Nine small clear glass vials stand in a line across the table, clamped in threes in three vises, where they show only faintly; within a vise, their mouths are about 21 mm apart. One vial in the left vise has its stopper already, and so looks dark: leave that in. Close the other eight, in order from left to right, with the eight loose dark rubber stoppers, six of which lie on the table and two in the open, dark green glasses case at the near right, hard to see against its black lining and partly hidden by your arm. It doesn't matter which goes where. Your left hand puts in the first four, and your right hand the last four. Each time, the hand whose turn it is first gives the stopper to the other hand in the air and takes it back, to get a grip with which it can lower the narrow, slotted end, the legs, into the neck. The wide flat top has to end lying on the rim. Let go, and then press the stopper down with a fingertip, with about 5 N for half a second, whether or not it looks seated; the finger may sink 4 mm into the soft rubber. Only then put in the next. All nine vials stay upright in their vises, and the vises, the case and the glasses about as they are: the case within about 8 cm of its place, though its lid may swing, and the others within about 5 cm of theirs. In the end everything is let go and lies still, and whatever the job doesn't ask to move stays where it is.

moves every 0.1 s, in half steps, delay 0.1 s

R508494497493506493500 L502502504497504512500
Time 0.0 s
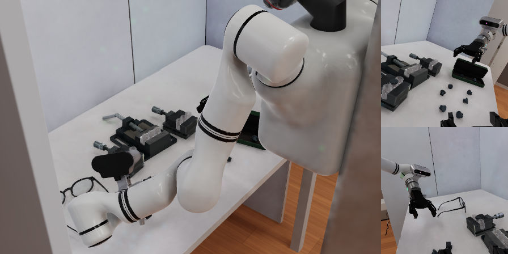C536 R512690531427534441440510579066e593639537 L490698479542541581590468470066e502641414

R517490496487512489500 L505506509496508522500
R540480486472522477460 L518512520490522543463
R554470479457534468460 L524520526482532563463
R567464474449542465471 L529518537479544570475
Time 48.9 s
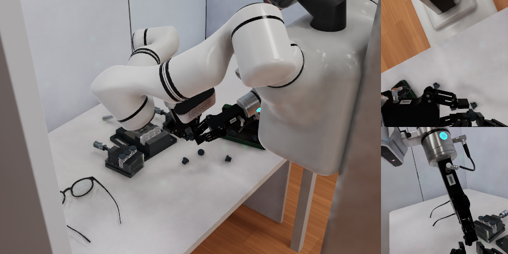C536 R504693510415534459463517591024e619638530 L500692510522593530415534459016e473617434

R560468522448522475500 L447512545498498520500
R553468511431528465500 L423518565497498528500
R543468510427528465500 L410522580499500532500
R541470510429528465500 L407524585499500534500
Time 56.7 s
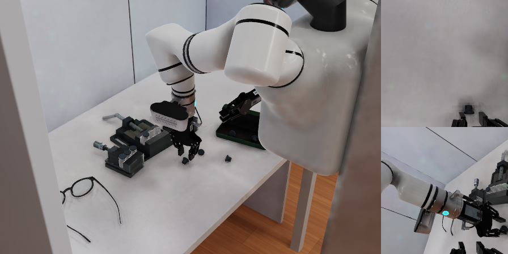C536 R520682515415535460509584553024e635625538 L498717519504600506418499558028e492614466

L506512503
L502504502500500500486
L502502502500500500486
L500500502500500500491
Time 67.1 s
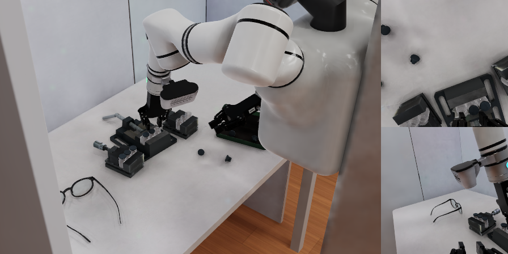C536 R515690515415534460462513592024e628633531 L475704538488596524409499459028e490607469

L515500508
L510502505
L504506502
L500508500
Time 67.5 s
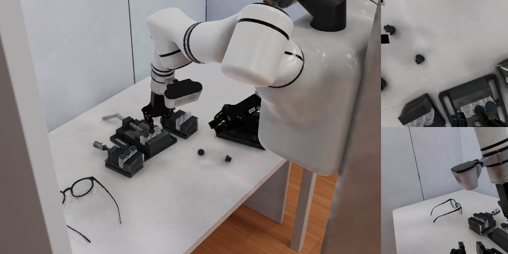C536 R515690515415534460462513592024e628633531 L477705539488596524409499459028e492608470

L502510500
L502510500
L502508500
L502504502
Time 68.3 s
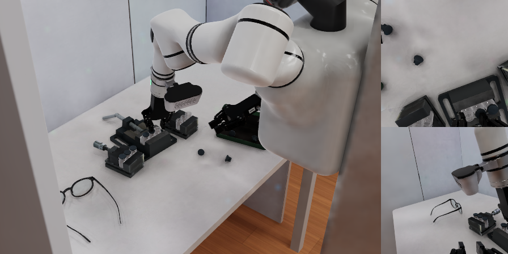C536 R515690515415534460462513592024e628633531 L477707539488596524409498459028e493608470

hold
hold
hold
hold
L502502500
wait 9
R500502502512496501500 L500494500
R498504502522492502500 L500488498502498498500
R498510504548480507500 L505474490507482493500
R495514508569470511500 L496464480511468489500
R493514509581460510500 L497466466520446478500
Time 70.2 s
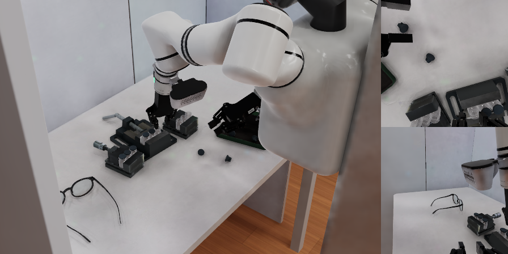C536 R515692516417541461453488588024e628632534 L481703539491596527413506452028e488609466

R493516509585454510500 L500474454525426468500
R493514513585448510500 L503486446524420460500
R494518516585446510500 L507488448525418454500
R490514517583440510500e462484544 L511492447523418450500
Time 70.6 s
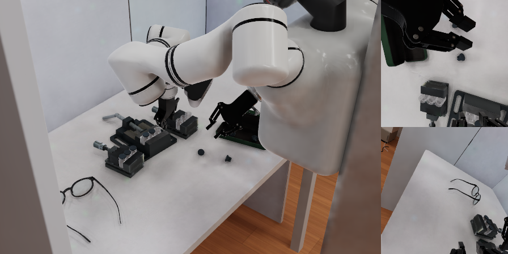C536 R514695517427558465432442546024e624627544 L486697532498591542455537419028e477616446

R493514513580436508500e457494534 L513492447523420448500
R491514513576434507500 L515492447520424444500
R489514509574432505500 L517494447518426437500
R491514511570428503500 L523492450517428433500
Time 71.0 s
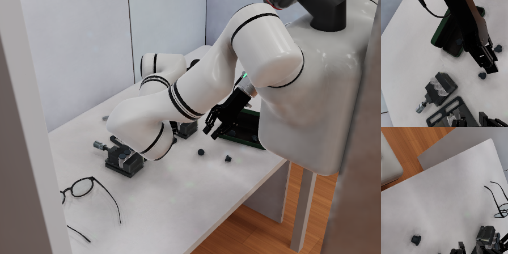C536 R513699519438573471431432475024e615624553 L490694523505581558524555420028e482629423

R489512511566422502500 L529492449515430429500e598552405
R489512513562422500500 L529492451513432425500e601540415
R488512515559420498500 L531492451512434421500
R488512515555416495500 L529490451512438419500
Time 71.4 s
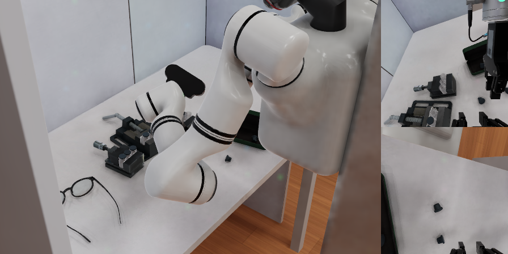C536 R512702520453585477465458416024e598617561 L495691514513569571582533454028e500638404

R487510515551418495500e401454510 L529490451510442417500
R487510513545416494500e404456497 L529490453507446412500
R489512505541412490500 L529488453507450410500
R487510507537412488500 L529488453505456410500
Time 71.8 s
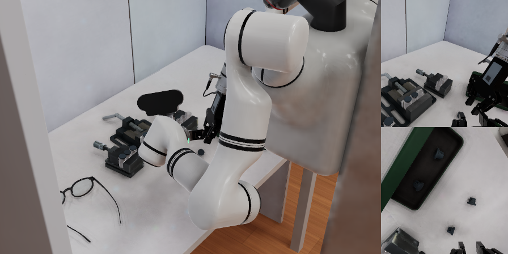C536 R511706523470594485525493403024e577608563 L501687506519553583597476493028e516638394

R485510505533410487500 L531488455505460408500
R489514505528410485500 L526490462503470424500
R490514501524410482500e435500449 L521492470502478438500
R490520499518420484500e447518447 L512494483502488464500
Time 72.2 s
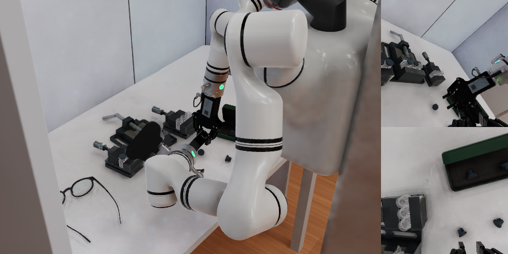C536 R509709526487599494581507442024e560601556 L506685497523537590565425514028e525637390

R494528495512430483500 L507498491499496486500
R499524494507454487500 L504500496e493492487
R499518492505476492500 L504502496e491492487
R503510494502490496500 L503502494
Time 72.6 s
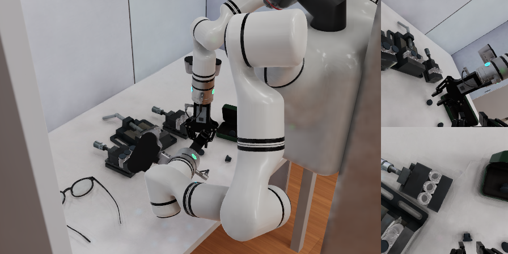C536 R508713527499600499598501482024e552604547 L507684496524534591555418516028e525637389

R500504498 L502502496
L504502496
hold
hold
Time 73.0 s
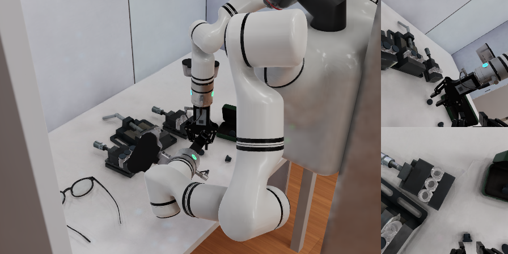C536 R508714526500600500599500485024e551605546 L507684496524534591555418516028e525636388

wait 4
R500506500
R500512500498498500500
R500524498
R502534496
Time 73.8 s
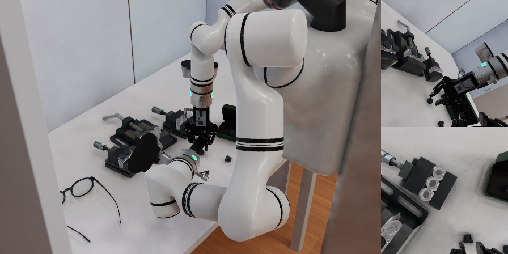C536 R508716527500600500599500486024e550606545 L507685496524534591555418516028e525636388

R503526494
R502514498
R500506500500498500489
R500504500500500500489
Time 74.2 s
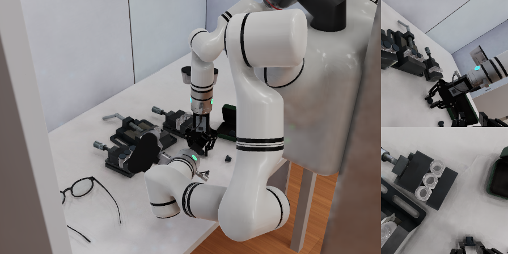C536 R508720526500600499599500486022e551609543 L507685496524534591555418516028e525636388

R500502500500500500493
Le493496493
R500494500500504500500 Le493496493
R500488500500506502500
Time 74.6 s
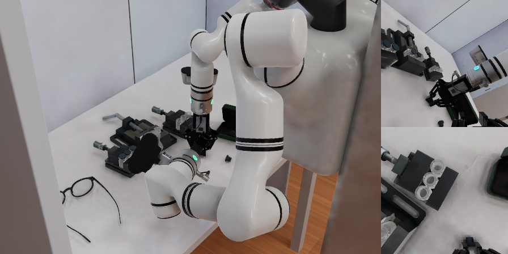C536 R508720526500600499599500486014e551609543 L507685495524534591555418516028e524636387

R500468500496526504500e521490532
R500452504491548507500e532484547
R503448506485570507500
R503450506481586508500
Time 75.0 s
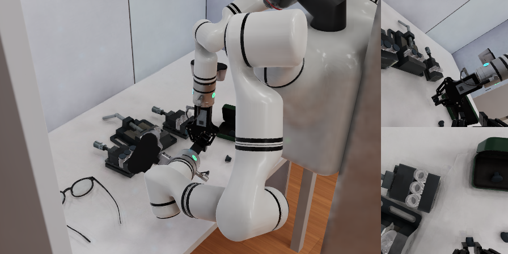C536 R508713524496600494591501459014e555607549 L507685496524534591555418516028e524636387

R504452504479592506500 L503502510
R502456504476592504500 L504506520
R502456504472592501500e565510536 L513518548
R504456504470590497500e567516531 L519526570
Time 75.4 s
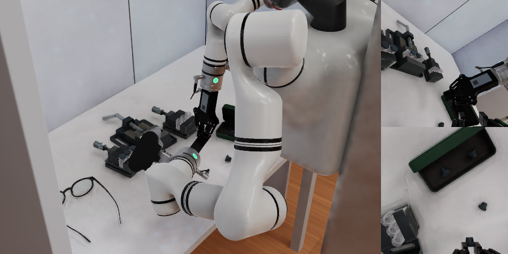C536 R509703523485597483545491411014e566605559 L507686499524535591556419516028e523637389

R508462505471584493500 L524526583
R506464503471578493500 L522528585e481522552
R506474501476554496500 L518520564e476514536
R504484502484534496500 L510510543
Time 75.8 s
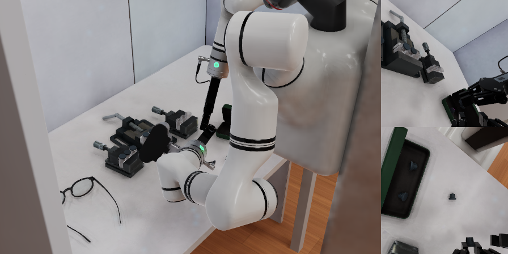C536 R509695523477594474487470405014e577607564 L512692514524535591556418516028e521641398

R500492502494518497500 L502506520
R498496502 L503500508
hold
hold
